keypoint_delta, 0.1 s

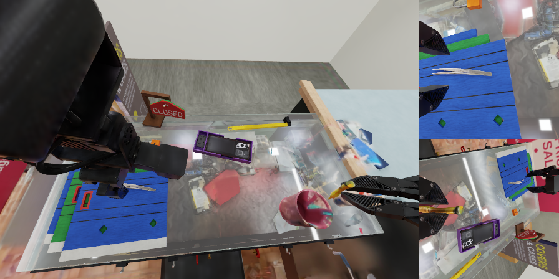R 289 278 58, -69 66 30, 33 -9 94, 12. L -185 393 102, -21 98 2, -8 0 -100, 45. Camera 656, 6 86 50, 100 -7 0

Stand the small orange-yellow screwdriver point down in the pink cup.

R496504492497490517492493495 L500500500500500504500500495
